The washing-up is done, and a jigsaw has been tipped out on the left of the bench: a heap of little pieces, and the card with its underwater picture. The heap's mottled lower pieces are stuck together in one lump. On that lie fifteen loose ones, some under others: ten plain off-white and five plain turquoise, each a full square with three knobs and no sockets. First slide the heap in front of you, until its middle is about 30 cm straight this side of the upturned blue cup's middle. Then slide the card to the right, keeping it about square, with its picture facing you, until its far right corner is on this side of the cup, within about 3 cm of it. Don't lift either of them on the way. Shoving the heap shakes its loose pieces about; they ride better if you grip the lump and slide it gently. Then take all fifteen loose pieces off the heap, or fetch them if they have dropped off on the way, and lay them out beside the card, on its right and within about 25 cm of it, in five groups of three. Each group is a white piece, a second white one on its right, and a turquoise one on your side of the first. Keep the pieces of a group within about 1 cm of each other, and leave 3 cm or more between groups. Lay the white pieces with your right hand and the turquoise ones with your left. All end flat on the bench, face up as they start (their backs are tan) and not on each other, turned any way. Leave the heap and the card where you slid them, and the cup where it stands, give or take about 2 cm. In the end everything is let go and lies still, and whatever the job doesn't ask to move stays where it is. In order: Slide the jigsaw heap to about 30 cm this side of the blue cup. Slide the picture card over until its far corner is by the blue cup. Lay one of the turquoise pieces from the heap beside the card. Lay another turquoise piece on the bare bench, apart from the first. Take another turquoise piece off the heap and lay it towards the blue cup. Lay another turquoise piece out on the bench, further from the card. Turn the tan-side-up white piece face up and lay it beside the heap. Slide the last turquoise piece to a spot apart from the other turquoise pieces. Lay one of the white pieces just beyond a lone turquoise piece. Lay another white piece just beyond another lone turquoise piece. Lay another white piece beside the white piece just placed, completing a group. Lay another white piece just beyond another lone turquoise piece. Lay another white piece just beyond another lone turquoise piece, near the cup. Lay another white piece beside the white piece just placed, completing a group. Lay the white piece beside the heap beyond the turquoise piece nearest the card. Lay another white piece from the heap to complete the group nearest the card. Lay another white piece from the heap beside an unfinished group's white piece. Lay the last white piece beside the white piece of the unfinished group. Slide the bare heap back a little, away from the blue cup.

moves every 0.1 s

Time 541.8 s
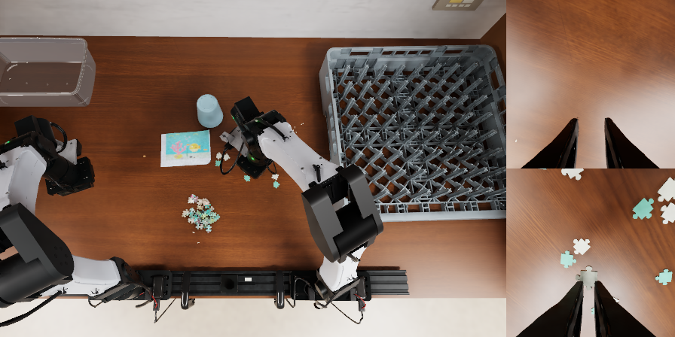C572 R503711317491600499562507578012 L395708302499600499593502536024

R502512503498490506500
R500515500498492505500
R501516497498495504500
R500516495497496503500
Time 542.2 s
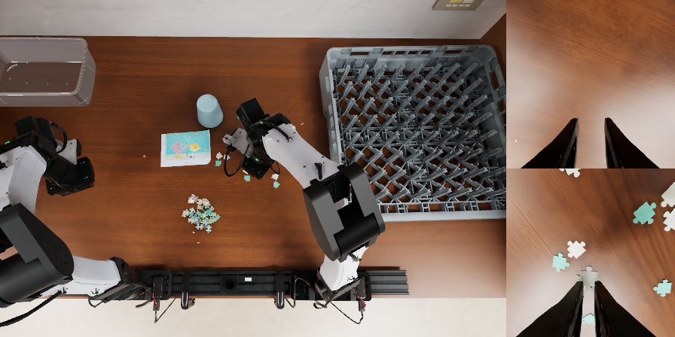C572 R504714317488599499557507582012 L395708302499600499593502536024

R500514495496497502500
R499513497497498502500
R499513497497498502500
R500514496496499502500
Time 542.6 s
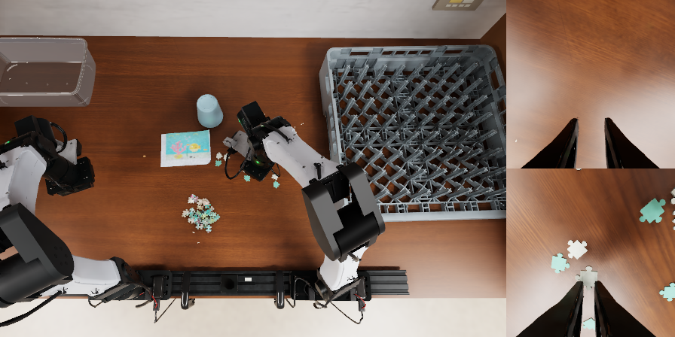C572 R504716317488599499556507582012 L395708302499600499593502536024

R500514497496499502500
R500514497496499502500
R500513496496499501500
R500512496496498501500
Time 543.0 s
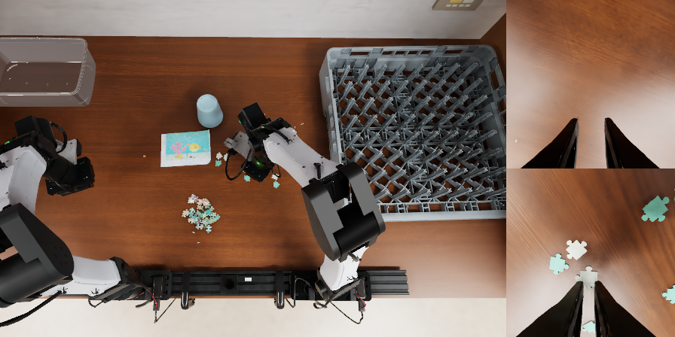C572 R504717317487599500556507582012 L395708302499600499593502536024

R499511497496499501500
R499511497496499501500
R499511498496499502500
R499511498496499502500
R500510497496499501500
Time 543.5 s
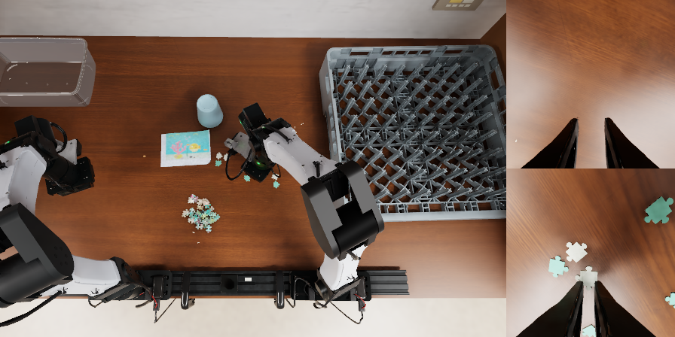C572 R504719316486599498556509582012 L395708302499600499593502536024

R500507497
R499503498
hold
hold
